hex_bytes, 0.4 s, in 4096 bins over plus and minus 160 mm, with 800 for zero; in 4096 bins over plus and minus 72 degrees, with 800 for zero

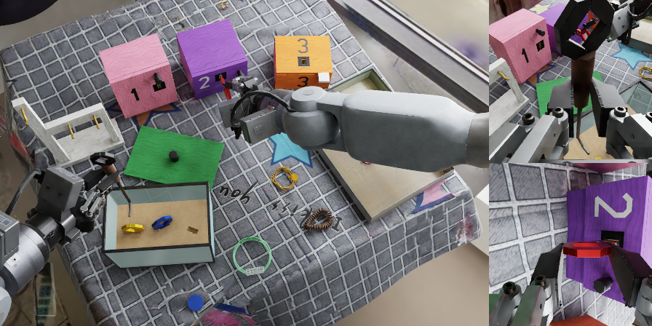R -33 910 563, -49 65 58, -25 -74 63, 40. L -215 740 310, 42 47 78, 88 0 -48, 16. Camera 987, 0 92 40, 100 0 0

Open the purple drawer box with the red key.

7F282982A800800800B55800800800800800800FFF
